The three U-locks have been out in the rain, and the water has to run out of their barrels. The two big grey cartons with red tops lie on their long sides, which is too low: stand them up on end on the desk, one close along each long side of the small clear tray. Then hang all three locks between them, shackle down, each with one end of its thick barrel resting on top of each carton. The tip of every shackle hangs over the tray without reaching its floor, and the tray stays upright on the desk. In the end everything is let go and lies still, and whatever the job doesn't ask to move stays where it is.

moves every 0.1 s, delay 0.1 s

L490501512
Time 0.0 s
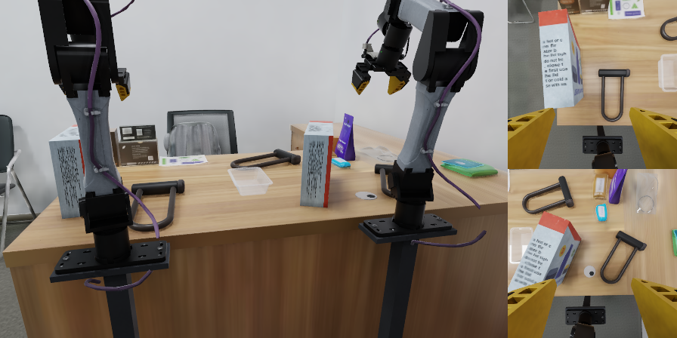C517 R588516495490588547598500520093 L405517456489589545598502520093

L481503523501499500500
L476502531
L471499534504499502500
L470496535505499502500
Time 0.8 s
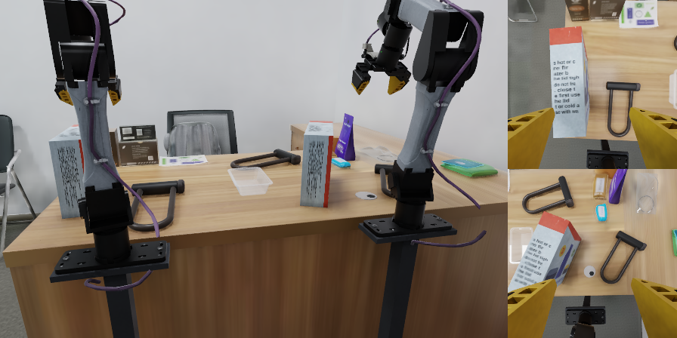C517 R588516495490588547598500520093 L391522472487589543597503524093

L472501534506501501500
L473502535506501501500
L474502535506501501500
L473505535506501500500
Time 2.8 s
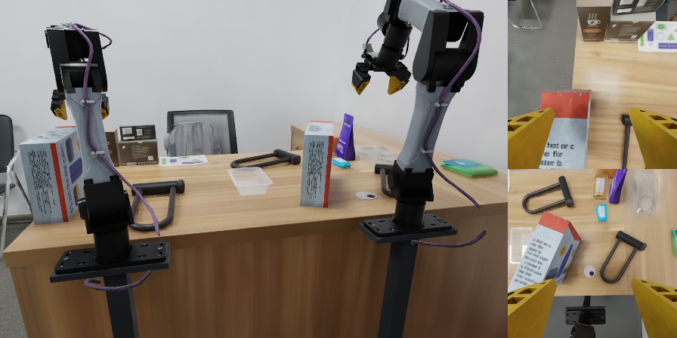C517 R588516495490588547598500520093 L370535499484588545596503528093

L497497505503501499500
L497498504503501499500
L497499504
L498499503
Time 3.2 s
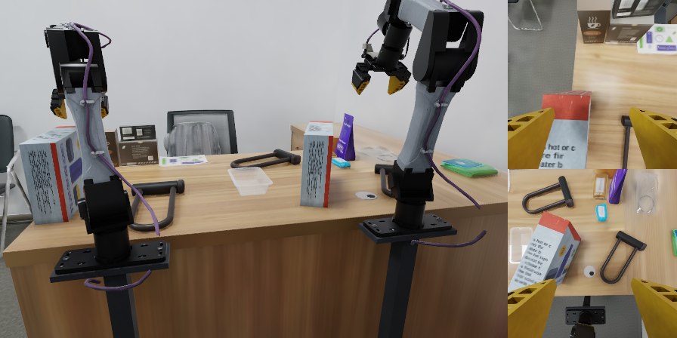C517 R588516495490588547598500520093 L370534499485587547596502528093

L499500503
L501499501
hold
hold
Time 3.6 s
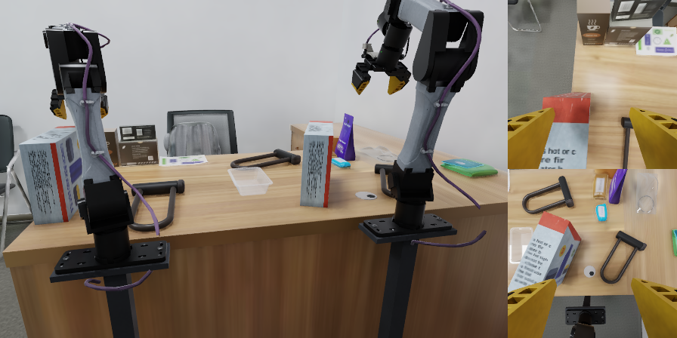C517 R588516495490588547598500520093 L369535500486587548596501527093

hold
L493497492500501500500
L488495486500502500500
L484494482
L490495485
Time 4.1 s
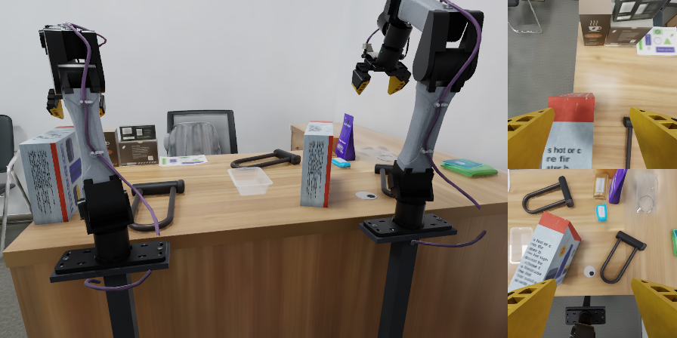C517 R588516495490588547598500520093 L366534499486586549596501527093

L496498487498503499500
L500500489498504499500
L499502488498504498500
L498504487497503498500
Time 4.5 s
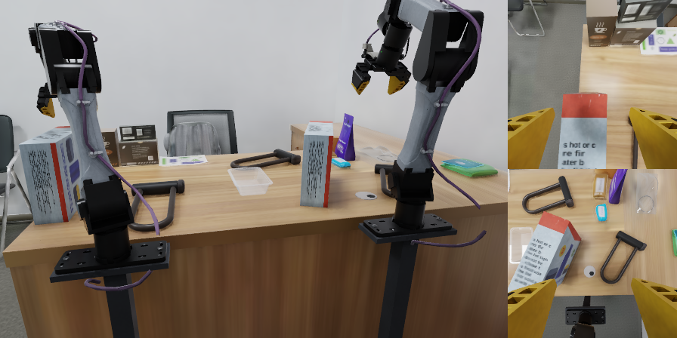C517 R588516495490588547598500520093 L362533496485585550597502525093

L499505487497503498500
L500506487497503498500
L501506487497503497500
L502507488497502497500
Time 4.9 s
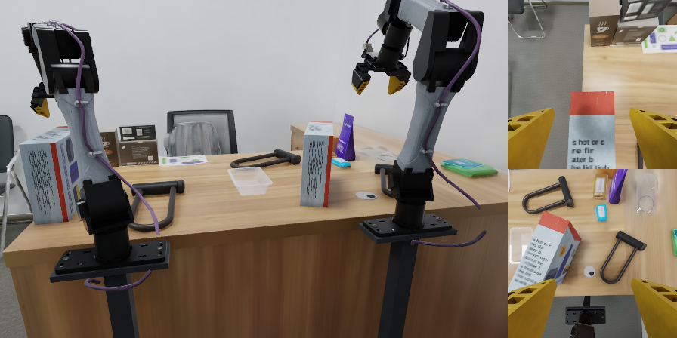C517 R588516495490588547598500520093 L359533494486585551597503523093

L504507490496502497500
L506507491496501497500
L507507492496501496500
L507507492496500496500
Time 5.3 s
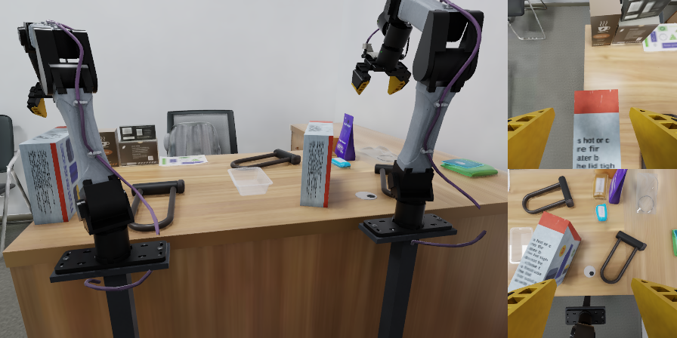C517 R588516495490588547598500520093 L358533493486585551598503521093

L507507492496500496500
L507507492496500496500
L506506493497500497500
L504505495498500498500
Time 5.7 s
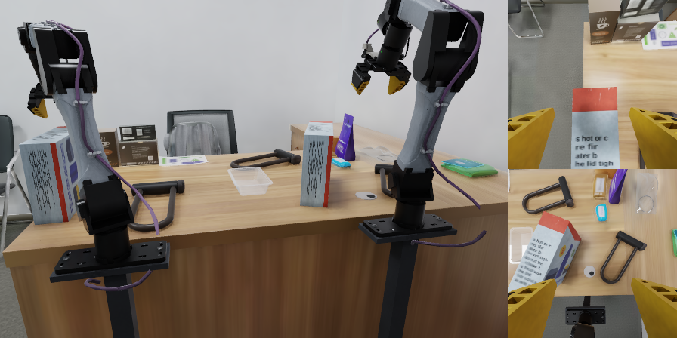C517 R588516495490588547598500520093 L359533493487586550598502521093

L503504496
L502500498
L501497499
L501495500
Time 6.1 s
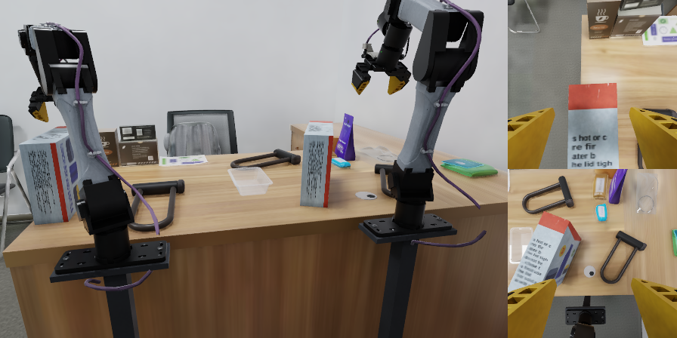C517 R588516495490588547598500520093 L360536492489587548598501521093

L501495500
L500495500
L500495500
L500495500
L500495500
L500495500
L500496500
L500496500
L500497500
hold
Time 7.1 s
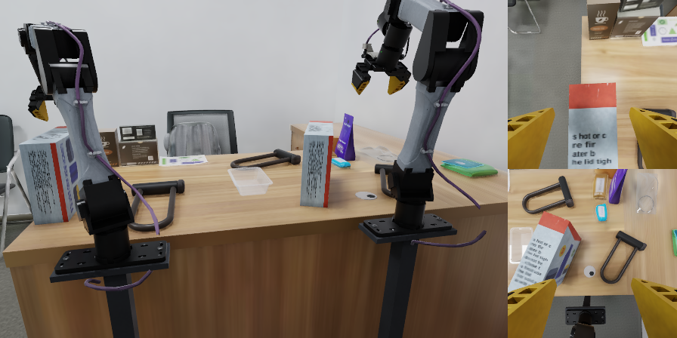C517 R588516495490588547598500520093 L360534491489587549598501521093

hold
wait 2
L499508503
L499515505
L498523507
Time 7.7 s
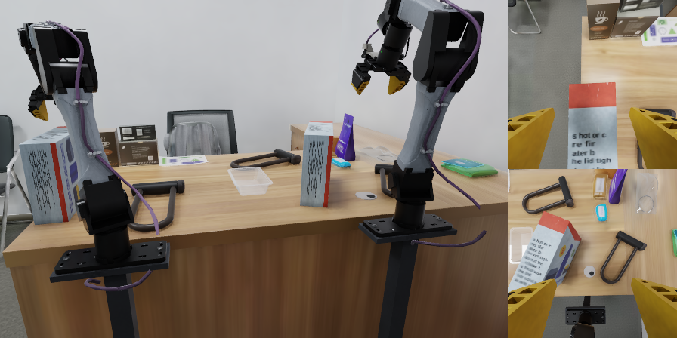C517 R588516495490588547598500520093 L361536491489587548598500521093

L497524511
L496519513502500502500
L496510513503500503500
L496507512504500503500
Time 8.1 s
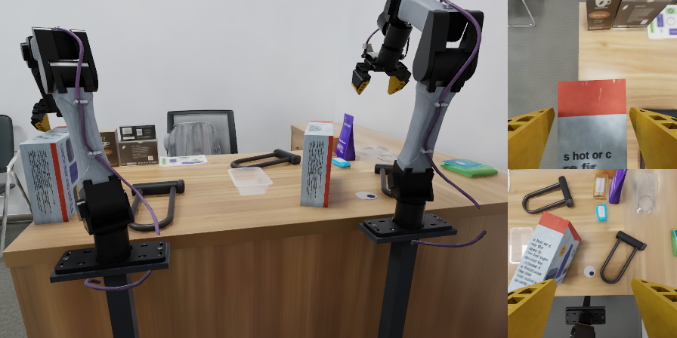C517 R588516495490588547598500520093 L360544491491588546598499521093

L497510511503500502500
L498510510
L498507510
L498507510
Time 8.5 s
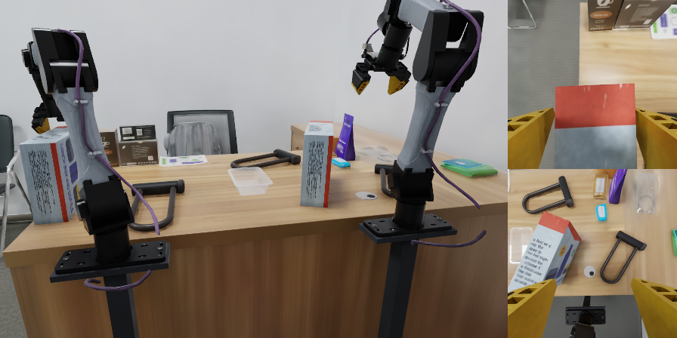C517 R588516495490588547598500520093 L359547493490588547598500521093

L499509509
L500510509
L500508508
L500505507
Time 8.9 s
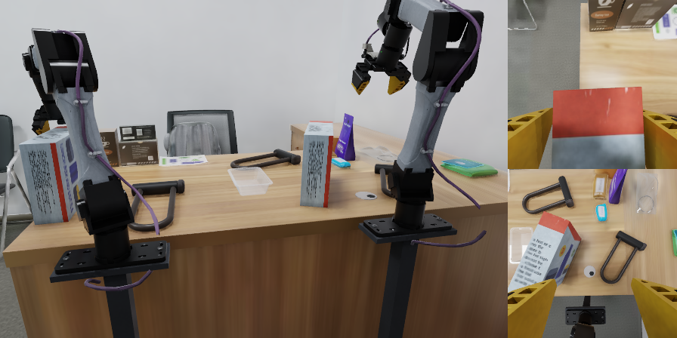C517 R588516495490588547598500520093 L359549493489587548598500521093

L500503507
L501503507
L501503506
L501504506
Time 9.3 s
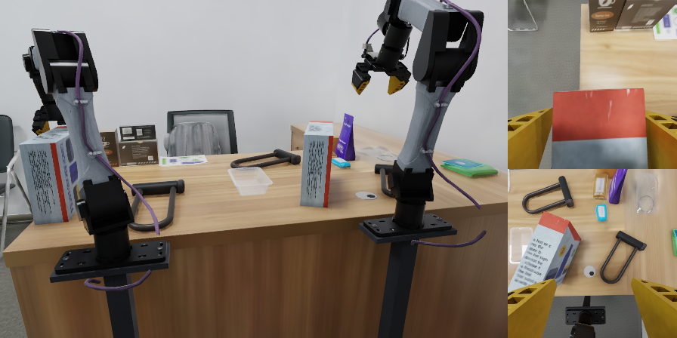C517 R588516495490588547598500520093 L358549494489587548598501521093

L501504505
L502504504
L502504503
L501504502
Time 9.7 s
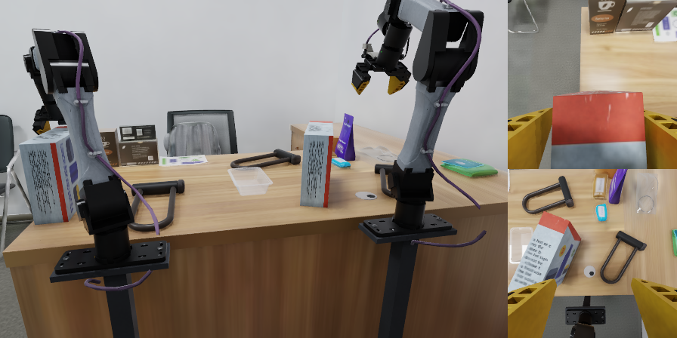C517 R588516495490588547598500520093 L359549495488586549598501521093

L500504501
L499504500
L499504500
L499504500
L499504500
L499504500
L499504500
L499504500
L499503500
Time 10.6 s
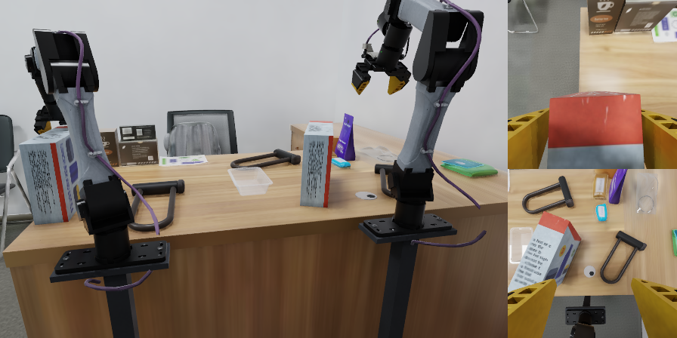C517 R588516495490588547598500520093 L359549495489586549598501521093

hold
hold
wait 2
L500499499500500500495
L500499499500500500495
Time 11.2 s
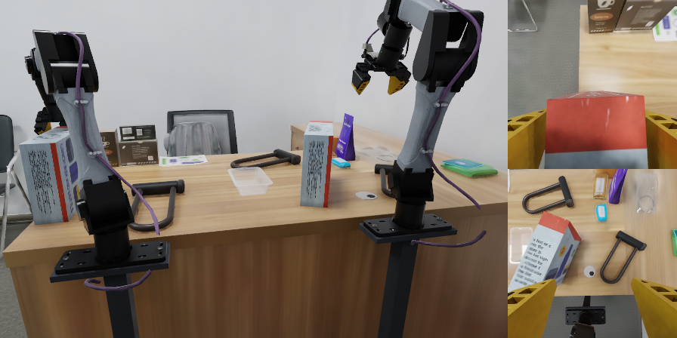C517 R588516495490588547598500520093 L359550495489587549598501521092

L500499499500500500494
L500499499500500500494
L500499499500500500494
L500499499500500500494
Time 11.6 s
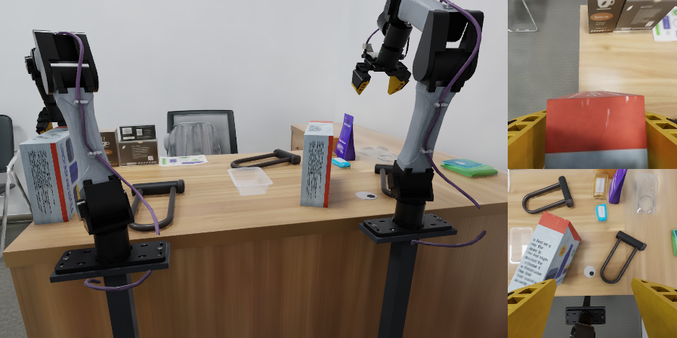C517 R588516495490588547598500520093 L359550495489587549598501521083

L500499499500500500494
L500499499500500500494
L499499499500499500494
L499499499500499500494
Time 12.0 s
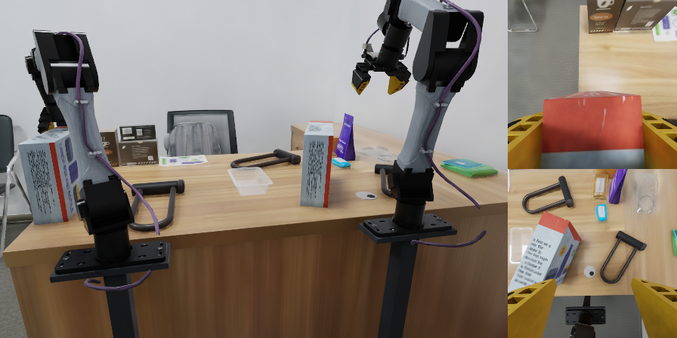C517 R588516495490588547598500520093 L359550495489587549598501521077

L500499499500500500494
L500499500500500500494
L500499500500500500495
L500499500500500500507
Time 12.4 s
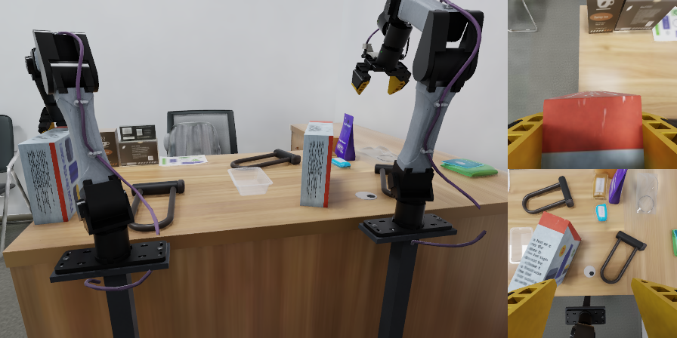C517 R588516495490588547598500520093 L359550495489587549598501521074

hold
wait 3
L502487489
L505474478
L509463468
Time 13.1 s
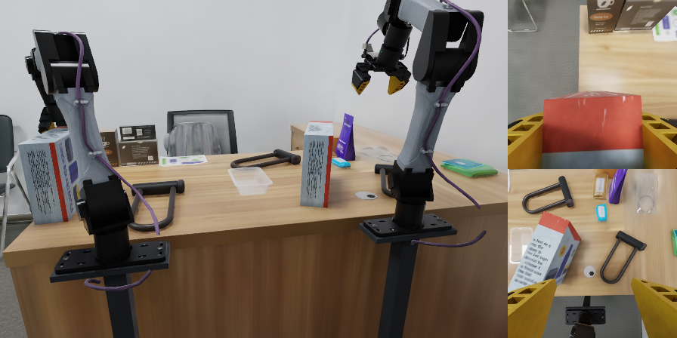C517 R588516495490588547598500520093 L359550495489587549598501521074

L511451459
L512443452
L513438452503501502508
L516439454504502503500
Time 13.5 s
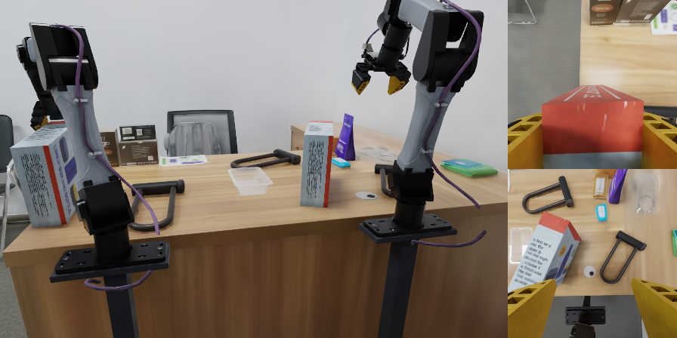C517 R588516495490588547598500520093 L360544485490589545597499523076

L518441455504503503500
L518444454504503502500
L518446453504503502500
L518450455505503502508
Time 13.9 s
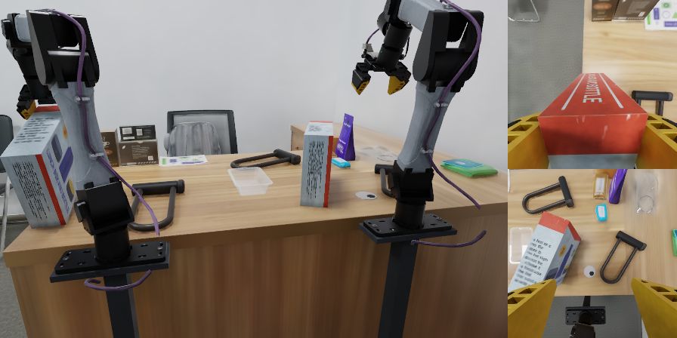C517 R588516495490588547598500520093 L363532472490589544597499524077

L519455460505504503500
L518459466506504503500
L515466478506505504500
L514469483507504504500
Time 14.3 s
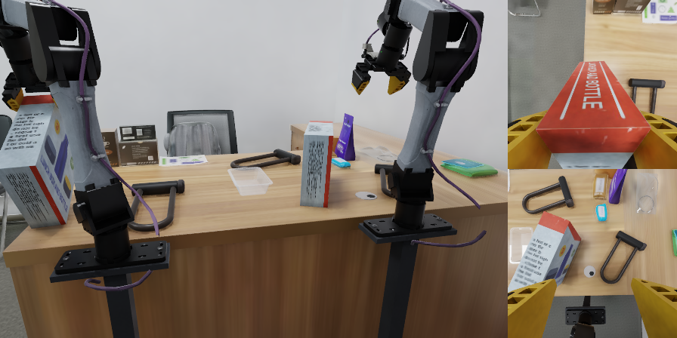C517 R588516495490588547598500520093 L365525460490590542597499525077

L513470486508504504500
L512470485508504504500
L512471487508504504500
L512472489508504504500
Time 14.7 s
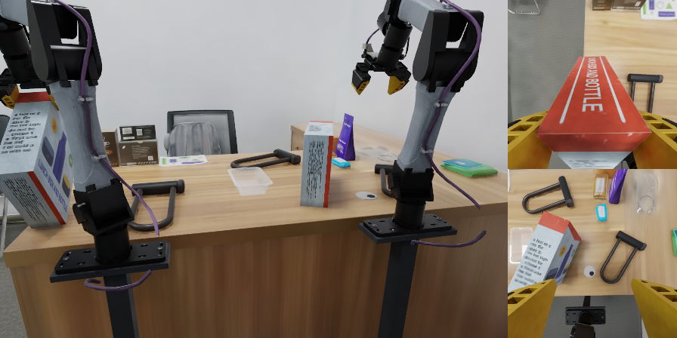C517 R588516495490588547598500520093 L366523455491590542597499524077

L512473491508504504500
L511473491508503504500
L511473491508503505500
L511473492508503505500
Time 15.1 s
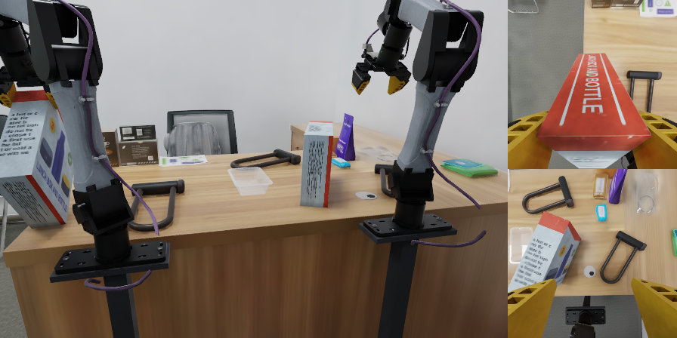C517 R588516495490588547598500520093 L367522452491591541597498523077

L511474495509503505500
L510475497509503505500
L509476499509503504500
L508478500508503504500
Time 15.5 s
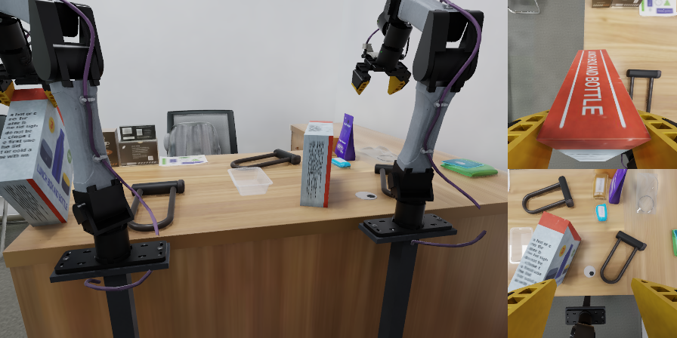C517 R588516495490588547598500520093 L367521451491590542597499523077

L508478500508503504500
L508479501508503504500
L507479501508503504500
L505483501506502504500
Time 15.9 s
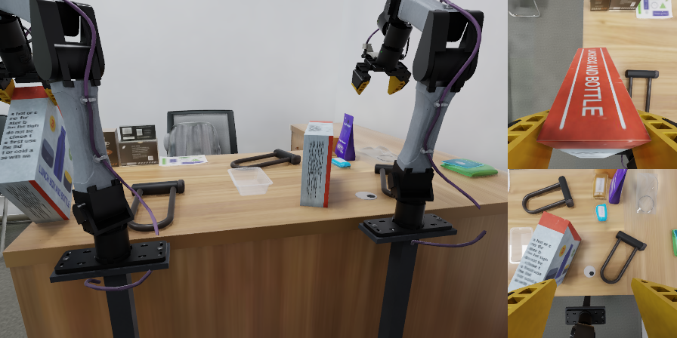C517 R588516495490588547598500520093 L368519450491589544598499522077

L502490501504501502500
L499498501
L497503502
L497503501
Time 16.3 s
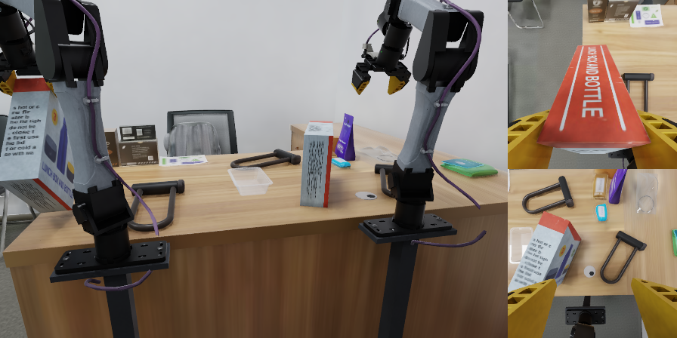C517 R588516495490588547598500520093 L370515450489587549598500521077

L497503501
L497503501
L497503501
L497503502
L498503502
L498503502
L498503502
L515490509504499502490
L533477515509498505490
L548465520514497507490
L560454520519496509460
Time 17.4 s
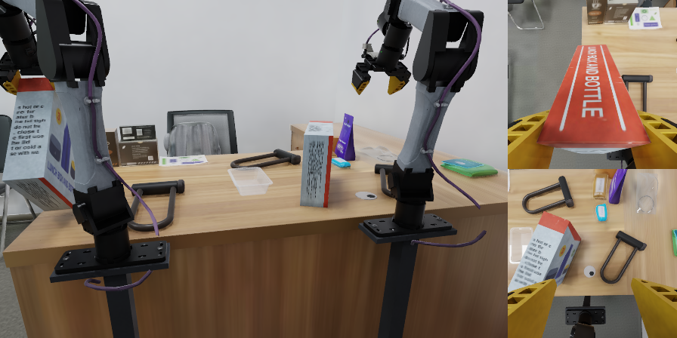C517 R588516495490588547598500520093 L377512454489585552598501519074

L553454516520495509460
L540462513518493507460
L528469514516491506490
L510479513512491505490
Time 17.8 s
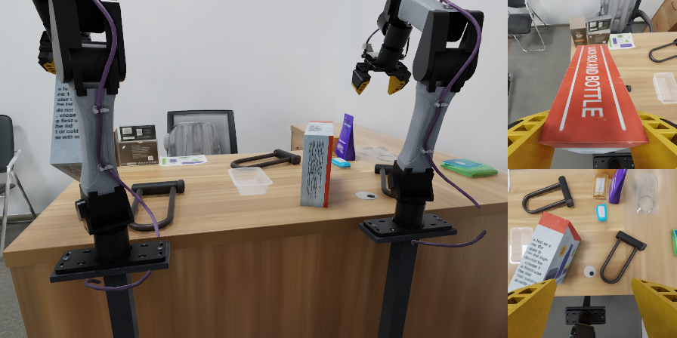C517 R588516495490588547598500520093 L397501458487575565598502518073

L512479514514492506490
L517475515516492507490
L526470516519493508490
L532467518522494506490
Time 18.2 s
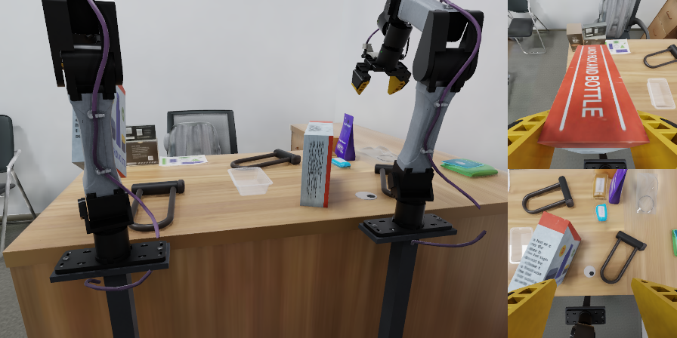C517 R588516495490588547598500520093 L404501460486572568598502519073

L529468519524493504490
L526471521524492503490
L525474523524491501490
L526475525525491500490
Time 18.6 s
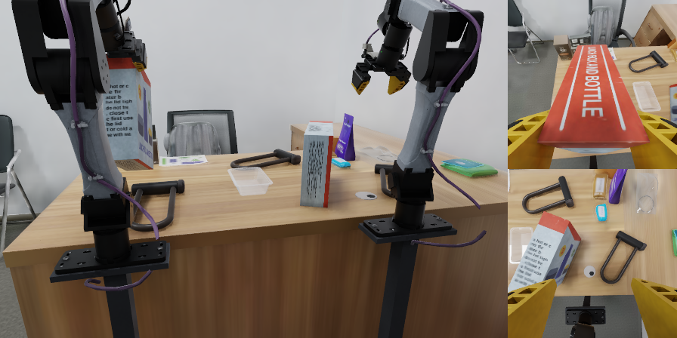C517 R588516495490588547598500520093 L420500464490566575599500514074

L525474525526490500490
L525474525527489499490
L524472525528489498490
L524472525528488496490
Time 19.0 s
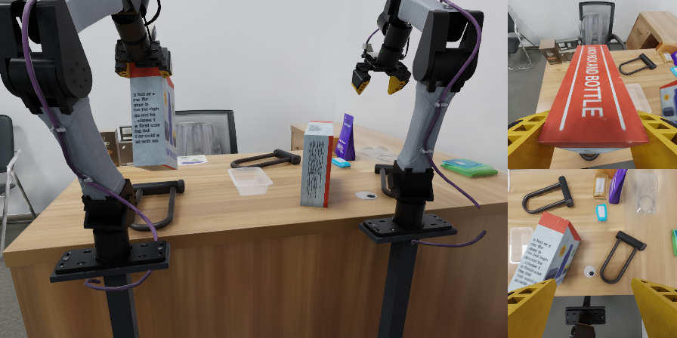C517 R588516495490588547598500520093 L434504468493561579600498510074

L510467520526488496490
L511467519526487495490
L515471520526488495490
L522477521526488495490
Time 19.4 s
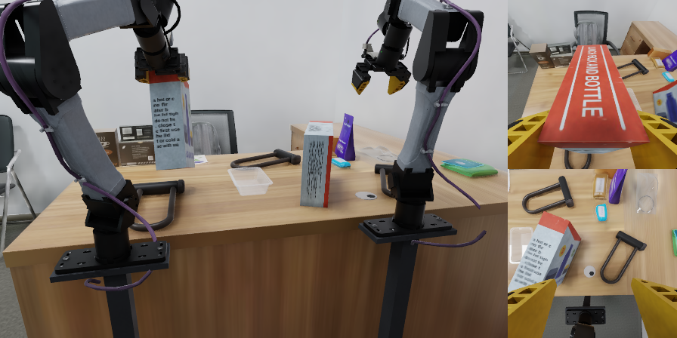C517 R588516495490588547598500520093 L444506472494555583599496510074

L516475517524489494490
L515477518523488494490
L516480519523487494490
L522487520523487495490
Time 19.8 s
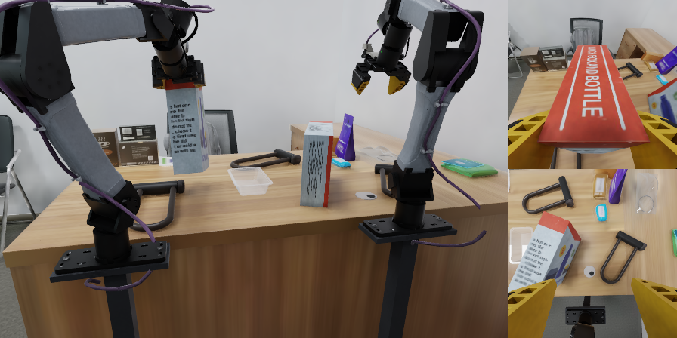C517 R588516495490588547598500520093 L454510474495549587600495508074

L516485517520488494490
L512488514519487495490
L510490511519486495490
L512496510519485496490
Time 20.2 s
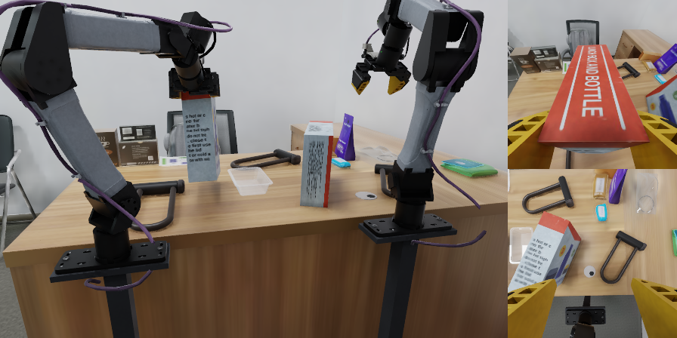C517 R588516495490588547598500520093 L463517476495546589600496508074

L509492509517487496490
L503492508516486497490
L497489506516485497490
L496490505516485498490
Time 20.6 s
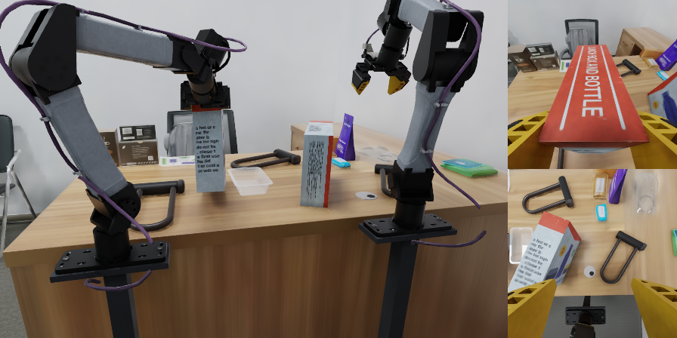C517 R588516495490588547598500520093 L469524476494545589600499508074

L495489505515486498490
L496487504515487499490
L497485504516487499490
L497486503515487500490
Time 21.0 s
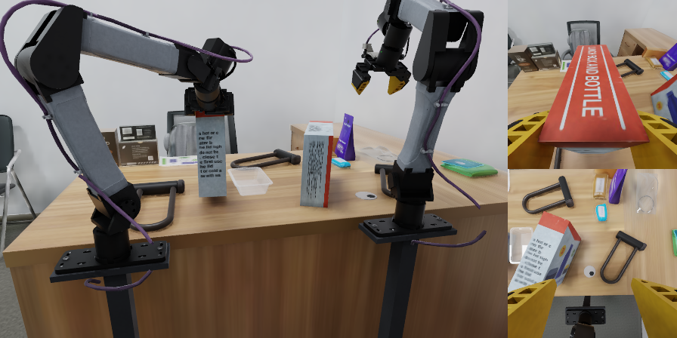C517 R588516495490588547598500520093 L471528476491543590600501510074

L496486502514487500490
L495486502514487500490
L494488501513487501490
L494489501513487501490
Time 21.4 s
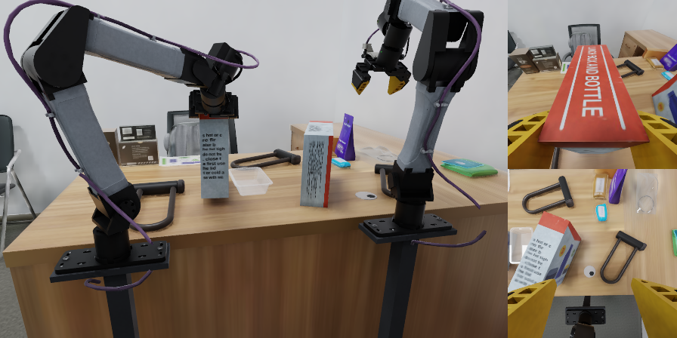C517 R588516495490588547598500520093 L473529476489541591599503510074

L493489501512487501490
L491488501512488500490
L489487501511488500490
L488487501511489499490
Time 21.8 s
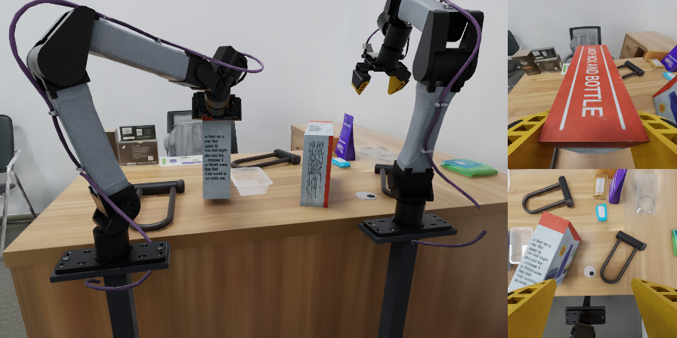C517 R588516495490588547598500520093 L475530476488539591599504512074

L488487501511489500490
L488487501510489500490
L488486501510489500490
L488485502509490500490
